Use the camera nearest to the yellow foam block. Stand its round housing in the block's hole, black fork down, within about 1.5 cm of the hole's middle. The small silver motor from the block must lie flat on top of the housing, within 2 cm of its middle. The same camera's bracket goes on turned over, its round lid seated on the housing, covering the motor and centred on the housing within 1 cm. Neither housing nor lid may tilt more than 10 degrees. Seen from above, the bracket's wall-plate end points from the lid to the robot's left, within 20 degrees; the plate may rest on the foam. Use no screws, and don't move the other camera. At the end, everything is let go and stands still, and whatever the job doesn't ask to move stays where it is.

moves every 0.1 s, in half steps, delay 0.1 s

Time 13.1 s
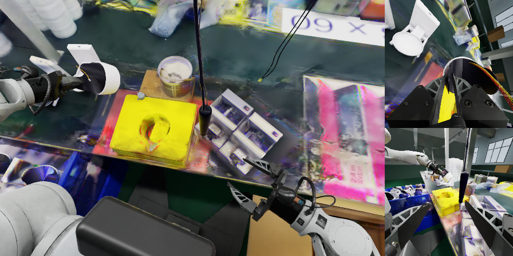C568 R525643278424523561562500578082e575606162 L404651355548562562567429519016e364602235

R472492511 L516496492501496489490
R471494510502496499500 L516496492504496491490
R470494510 L516496492504496491490e509520481
R477494508 L513498493502498491490e509518487
R477494506501498502500 L513494495502498491490
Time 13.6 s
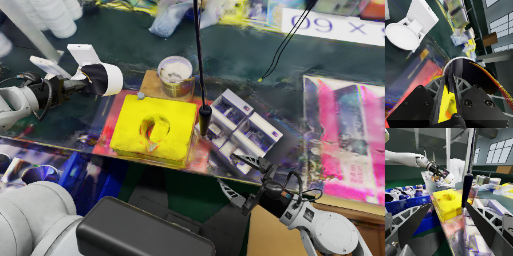C568 R517642281423523560561500579082e578606166 L408651352551556565560423520016e365605230

R475496509 L514496492502498491490
R471494510501496502500 L516496492504496491490
R470492510 L516496492504496491490
R470494510 L516496492503496489490
R469494508502496499500 L514496492503496489490
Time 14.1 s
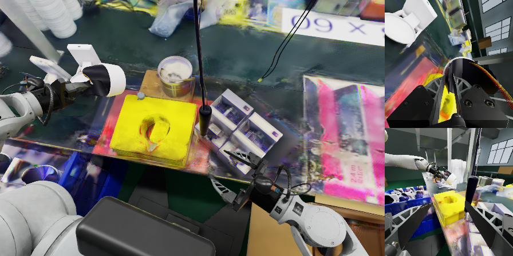C568 R512641283422522559560500580082e582605170 L411651350553552567554418520016e367608227

R471494510 L516496490502496491490
R479494508 L513496493502498493490
R477494508e496524507 L513498493502498493490
R473494509501498502500e492536508 L513498493502496491490
R472490511 L516496492503496489490
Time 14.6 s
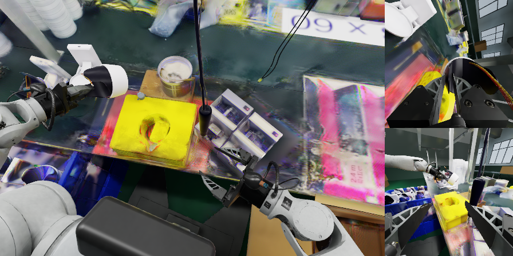C568 R506641286421522557559500581082e583608174 L414651348554547570547414521016e369610223

R472492511502496501500 L516496492503498489490
R472492511 L516496492502498491490
R472492511 L514496492502496491490
R472492511 L516496492503496489490
R477492508 L513496493504498493490
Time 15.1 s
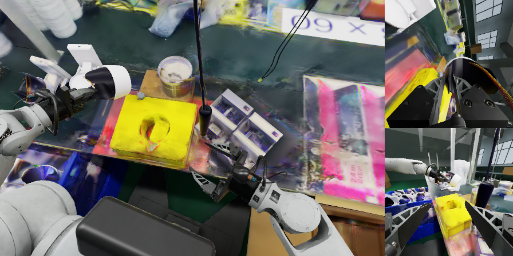C568 R499640288420521556557500582082e581617178 L417651345556541572539410521016e371612220

R477492508502498501500 L513496493502498493490
R474492511 L513496493502496491490
R472492511501496502500 L514496492503496489490
R472492511 L516496492503496489490
R472494511 L516496492502496491490
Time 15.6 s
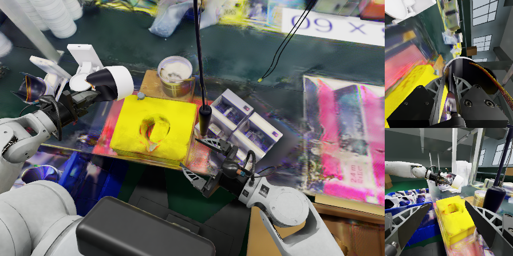C568 R492638291419520555556501583082e578624181 L420651343557535574531407520016e373613216

R474494511 L516496490504496491490
R472492511502498501500 L516496490504496491490
R479492508 L511498493502498493490
R480496509 L511494495502498493490
R476498512500498500500 L513496493502496491490
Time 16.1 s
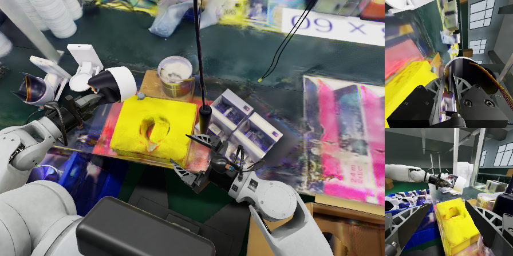C568 R486637293418519554555500584082e575631186 L424651341557530577524405519016e376615213

R472494513 L516496490503496489490
R474494513 L516496490503496489490
R474494511500498500500 L516496492503496489490
R474496513 L516496492504496491490
R474496513502498501500e477528523 L514496492502496491490
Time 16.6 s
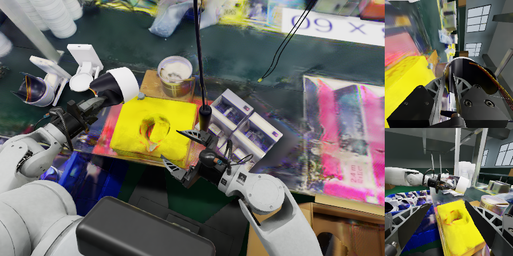C568 R480636296417519553554500584082e572637192 L427651338557523579514403518016e379617209

R482496509e481520513 L511496493502498493490
R485498512 L511494493502498491490
R482498519 L514496492502496491490
R479496522 L518496489503496489490
R479496522 L518496489503496489490
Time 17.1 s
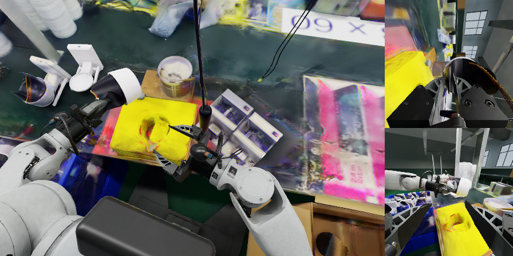C568 R474635299417518552553500585082e567642197 L430650336556518581507402517016e382619206

R479498522 L516496490503496489490
R479498522 L518494489503496489490
R484498517 L513496493502496491490
R489498520500502500500 L513496493504496491490
R492500525 L514496492504496491490
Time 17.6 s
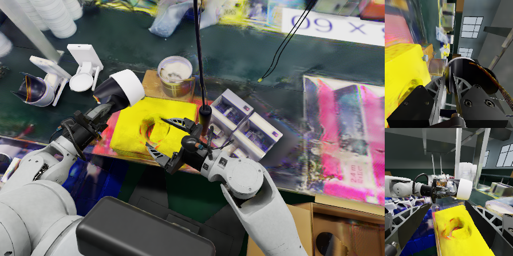C568 R470635304417518552553500585082e563645204 L434650333555512583497401516016e387620203

R491500529500504500500 L516498490503496489490
R491500529 L516494490503496489490
R489498528499504498500 L516496490501496489490
R491498529 L516496492503496489490
R490498525 L514496492504496491490
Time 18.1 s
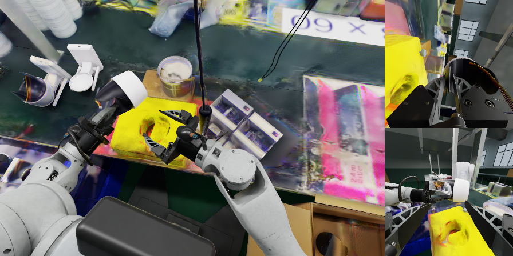C568 R467634311418519555556500583082e560648210 L438650331553505585488402513016e391622200

R494500524500504500500e481510515 L507498496
R495502522e480510511
R497500519 L498496501
R501502518499504498500 L498496501
R500500516
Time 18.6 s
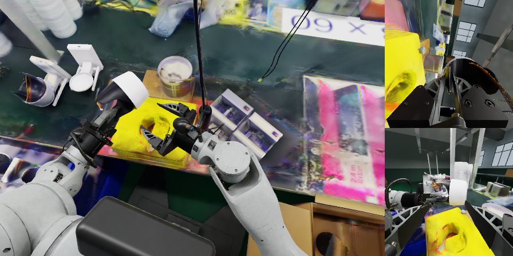C568 R466634316420519557558500582082e556649214 L439650330551503586484402512016e393623199

R497500513
R498500515
R497500513500502500500
R499500511
R499502511
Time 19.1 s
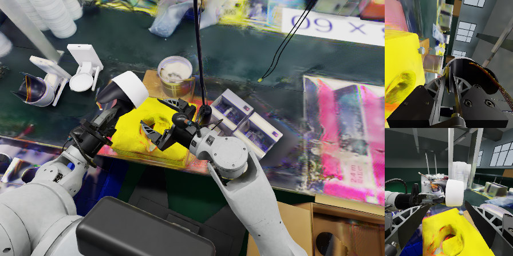C568 R465634319421519558559500581082e555650217 L439650330551502586484402512016e393623199

R499502511499502498500
R499500511
R499498511
R499500511500502500500
R499502511
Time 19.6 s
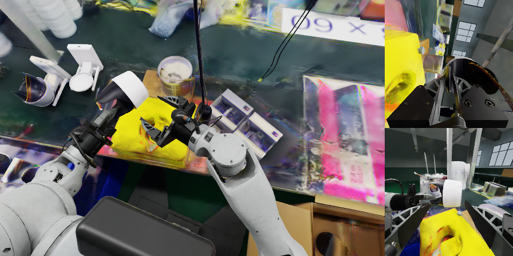C568 R465634322422520559560500580082e554650218 L439650330551502586484402512016e393622199

R499502511
R499500511500502500500
R498500509
R497500505
R499500504
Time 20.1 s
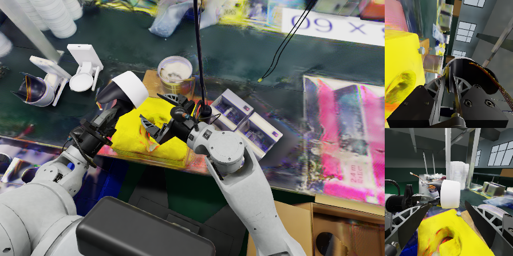C568 R465634324422519560561500579082e553650220 L439650330551502586484402512016e393622199

R501500502
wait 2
R494502508
R487504512
R483504513
R486504510498502501500
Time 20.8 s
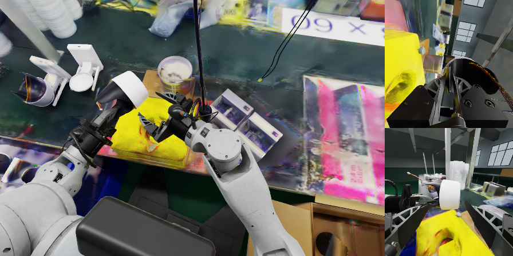C568 R463635326422520560561500579082e552650221 L439650330551502586484402512016e393622199

R488502511
R488502509
R488504509
R490504509
R492502508
